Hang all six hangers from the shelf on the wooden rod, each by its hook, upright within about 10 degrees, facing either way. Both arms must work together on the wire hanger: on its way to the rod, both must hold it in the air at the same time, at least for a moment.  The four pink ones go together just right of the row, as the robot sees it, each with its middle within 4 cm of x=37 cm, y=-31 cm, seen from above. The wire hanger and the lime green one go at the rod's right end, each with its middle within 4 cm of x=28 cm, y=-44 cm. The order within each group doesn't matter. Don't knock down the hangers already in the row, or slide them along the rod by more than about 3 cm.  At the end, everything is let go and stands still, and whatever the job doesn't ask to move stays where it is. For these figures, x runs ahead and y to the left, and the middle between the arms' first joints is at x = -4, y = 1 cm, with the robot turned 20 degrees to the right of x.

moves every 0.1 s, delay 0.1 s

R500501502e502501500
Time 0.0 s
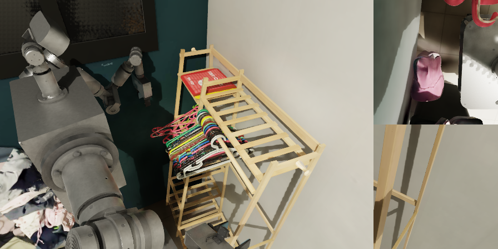C542 R542688329578536551562471427082e438666249 L439688509501600503555501416082e402662490

R499502509498498498500e507503499
R498503515494496496500e514505498
R497505521492494495500e521507497
R497505526491493493500e528508497
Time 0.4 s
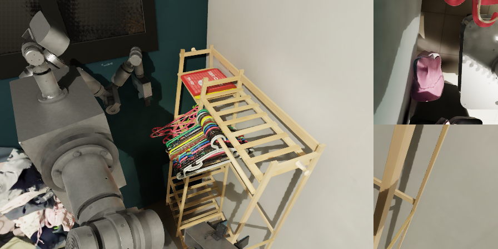C542 R541689333578536552563464431082e442667249 L439688509501600503555501416082e402662490

R496504527489492489500e533508497
R495501528487491486500e537506496
R494498528487491483500e540505497
R493493527489491480500e541503498
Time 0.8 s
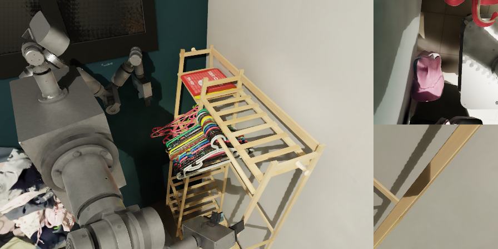C542 R539691344578532554561442446082e456670247 L439688509501600503555501416082e402662490

R490491525490490477500e543501498
R486488523491489475500e543498498
R481486520493489475500e542496499
R476485517495487474500e541493499
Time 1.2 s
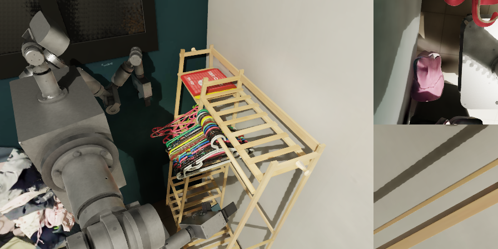C542 R533685354577509563538414465082e475669246 L439688509501600503555501416082e402662490

R471487513497485474500e537491498
R468490508499485477500e533490498
R466493503500485479500e530489499
R466497499500485482500e526489498
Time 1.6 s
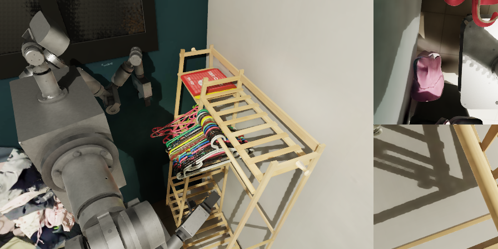C542 R521680358563487576515405472082e488666245 L439688509501600503555501416082e402662490

R469500496500486486500e521489497
R474501494500488489500e517490497
R481502494499490492500e512492498
R490502497499494496500e507495498
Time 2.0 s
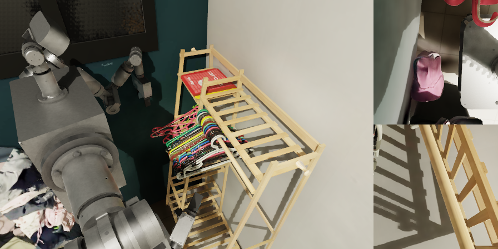C542 R509679356544476587501404472082e496663245 L440688509501600503555501416082e402662490

R496501499e503499500
hold
hold
hold
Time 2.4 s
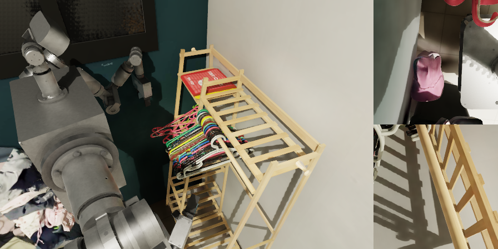C542 R507680355540475588500404473082e498661244 L440688509501600503555501416082e402662490

hold
L505502500501501498500e499502498
L517505500502503493500e497506494
L532508499504505486500e495511489
L543508499507506481500e492515484
L548505499509508479500e491517481
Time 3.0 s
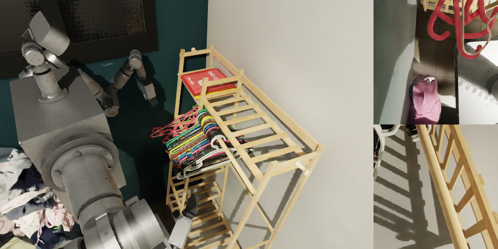C542 R507680355540475588500404473082e498661244 L450691510518598508550498413082e400665487

L548498499510508478500e490517480
L543492498511508479500e489516480
L537488497511507481500e490514482
L526488499509505485500e492510486
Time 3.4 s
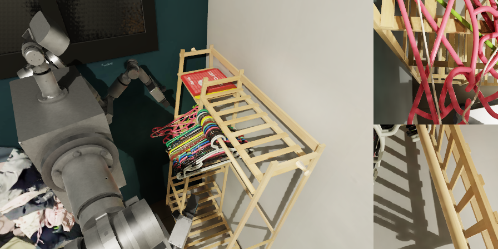C542 R507680355540475588500404473082e498661244 L473688510553582520537499407082e396672478

L513492499505503492500e495506491
L505497499501501497500e499502497
hold
hold
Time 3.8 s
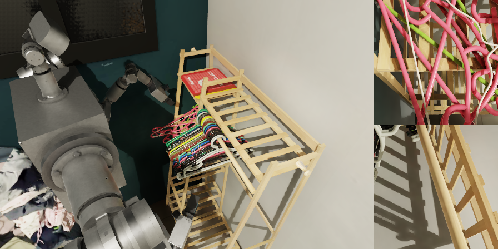C542 R507680355540475588500404473082e498661244 L477686510560577522534500406082e394674475

hold
hold
R500500500500500500460 L500500500500500500460
R500500500500500500460 L500500500500500500460
R500500500500500500464 L500500500500500500475
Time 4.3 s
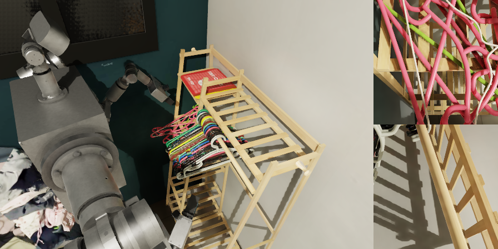C542 R507680355540475588500404473057e498661244 L477686510560577522534500406057e394674475

R500500500500500500483 L500500500500500500494
hold
hold
hold
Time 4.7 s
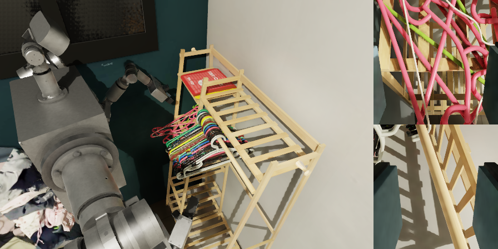C542 R507680355540475588500404473031e498661244 L477686510560577522534500406042e394674475

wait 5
L501502501e499501499
L503507503500498499500e496503497
L505513505499496497500e492505495
L506521507499495497500e488507493
L506528509499494496500e486509491
